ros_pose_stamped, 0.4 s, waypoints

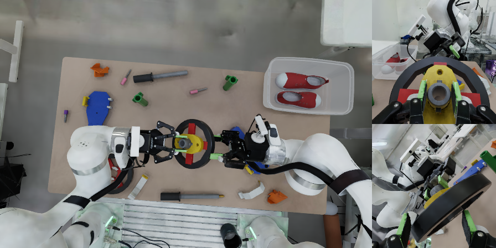R 412 -73 210, 0 100 0, 71 0 -71, 72. L 414 16 210, 0 -100 0, -100 0 0, 35. Camera 448 11 819, 5 0 -100, 8 -100 0
right_pose: {position: {x: 0.4117, y: -0.0732, z: 0.2102}, orientation: {x: -0.653, y: -0.269, z: -0.272, w: 0.653}}
right_gripper: {position: 0.0720}
left_pose: {position: {x: 0.4139, y: 0.0158, z: 0.2101}, orientation: {x: 0.500, y: -0.500, z: 0.501, w: 0.499}}
left_gripper: {position: 0.0348}

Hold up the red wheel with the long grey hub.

right_pose: {position: {x: 0.4121, y: -0.0834, z: 0.2097}, orientation: {x: -0.656, y: -0.256, z: -0.262, w: 0.660}}
right_gripper: {position: 0.0716}
left_pose: {position: {x: 0.4152, y: 0.0154, z: 0.2124}, orientation: {x: 0.516, y: -0.485, z: 0.497, w: 0.501}}
left_gripper: {position: 0.0000}
